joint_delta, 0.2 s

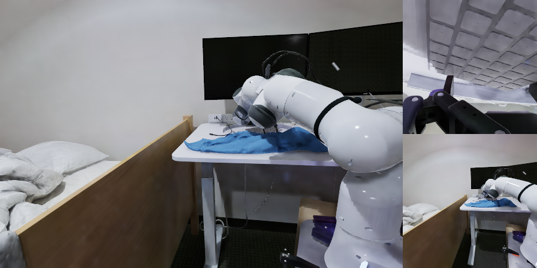R joints -30 70 -53 -55 4 129 65, 784 364 13, 61 -42 -67, 45 88 -15, 88. Camera -525 116 300, 84 48 -24, 49 -87 -5

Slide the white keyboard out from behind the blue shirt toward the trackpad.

R534462495417502514507500
